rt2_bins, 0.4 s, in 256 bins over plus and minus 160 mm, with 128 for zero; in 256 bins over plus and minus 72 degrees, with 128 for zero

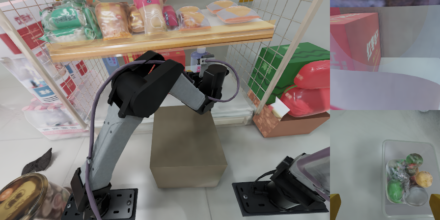R 40 -506 133, -40 -60 -69, -89 43 14, 93. L 459 -116 156, 100 7 -2, 7 -100 -3, 76. Camera -94 20 481, 71 5 -70, -3 -100 -9

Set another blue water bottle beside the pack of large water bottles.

0 128 128 128 128 128 128 1 123 209 136 127 124 128 91
